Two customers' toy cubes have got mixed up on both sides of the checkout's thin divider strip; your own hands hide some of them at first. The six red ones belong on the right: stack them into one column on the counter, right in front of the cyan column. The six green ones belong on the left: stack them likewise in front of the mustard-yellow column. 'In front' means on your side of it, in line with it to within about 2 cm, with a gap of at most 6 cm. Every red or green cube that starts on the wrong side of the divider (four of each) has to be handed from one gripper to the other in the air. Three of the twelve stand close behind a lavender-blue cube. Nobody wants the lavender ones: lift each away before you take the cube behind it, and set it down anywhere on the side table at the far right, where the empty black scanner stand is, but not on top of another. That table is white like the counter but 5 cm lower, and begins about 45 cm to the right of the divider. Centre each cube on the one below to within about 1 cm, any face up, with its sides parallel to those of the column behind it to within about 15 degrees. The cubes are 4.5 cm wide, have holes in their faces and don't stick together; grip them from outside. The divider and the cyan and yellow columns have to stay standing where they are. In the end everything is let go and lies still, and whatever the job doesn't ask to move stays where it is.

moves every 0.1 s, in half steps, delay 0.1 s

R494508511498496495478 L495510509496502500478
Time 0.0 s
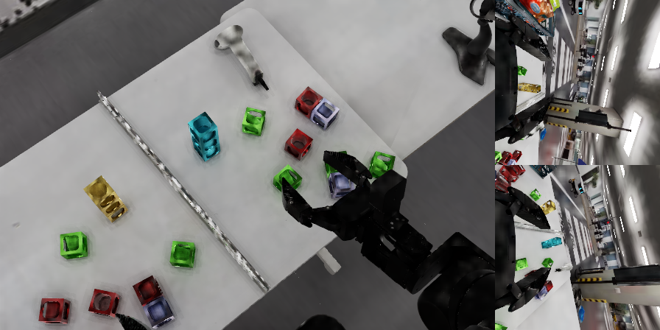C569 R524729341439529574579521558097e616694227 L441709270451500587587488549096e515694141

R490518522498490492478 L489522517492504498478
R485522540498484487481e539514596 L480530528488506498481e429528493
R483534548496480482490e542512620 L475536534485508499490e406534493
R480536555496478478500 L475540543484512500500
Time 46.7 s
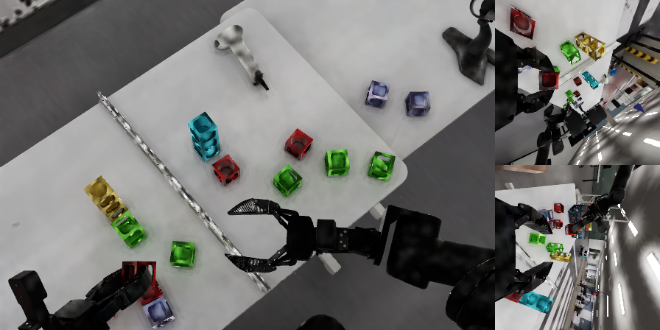C569 R490754313401512508506483598074e615700279 L454756297556548567573433488044e428689178

R499488472509484509500 L563492518504500475490
R499490477509486509500 L563492518504500475490e531534514
R499490481506490506500 L560494514505502478490e532534513
R499494488 L550496513503500481490
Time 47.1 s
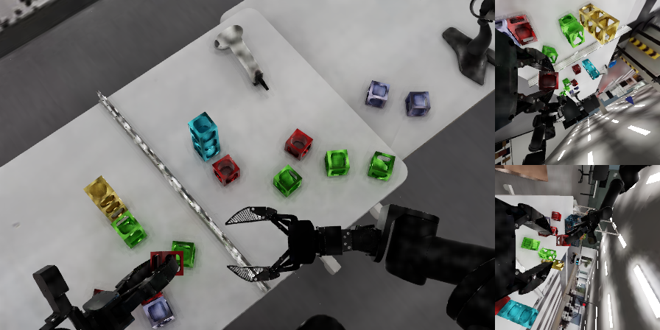C569 R490752307400505496495476597074e612702280 L469753302565534568558421484044e433695181

R499494488501498503500 L536498510501500485490
R502496492 L520500506502500492490
R500500496 L516502504501500494490
R499498497 L521502502501500494490
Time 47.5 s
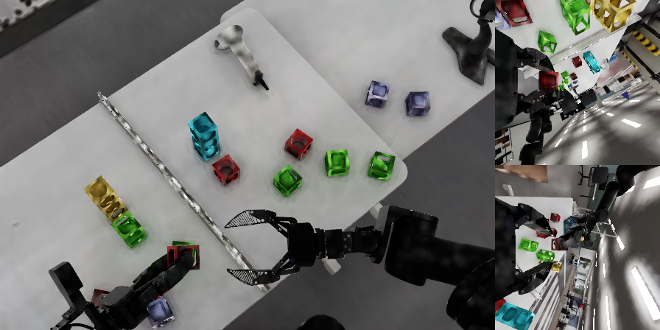C569 R490751306400504495495475597074e612702279 L474752304567528569553417483044e436698183

R500498496 L526500503501500494490
R502498496 L521500502
R501498498 L519500503500500496490
R501498498 L517500502
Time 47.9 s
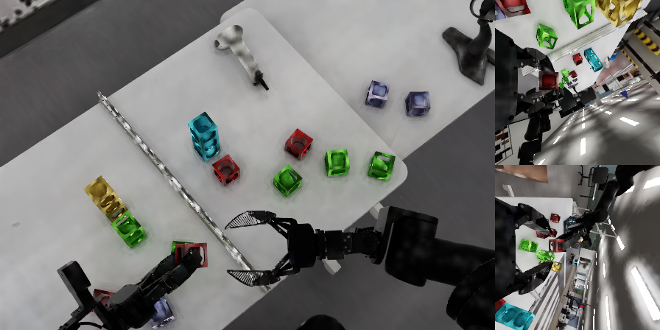C569 R490751305400503495495475597074e612702279 L478752305568526569551416482044e437699184

L518502501500500496490
R501498498 L515502501500500496490
L510502498
L504502497
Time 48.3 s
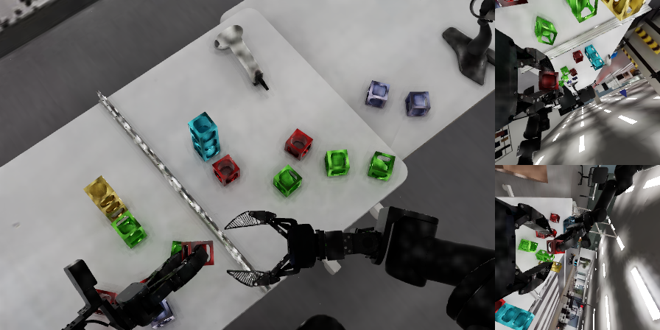C569 R490750305400503495495475597074e612702279 L480752305568524569549415481044e438700184

hold
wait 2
R487504495
R474506493
R454504493
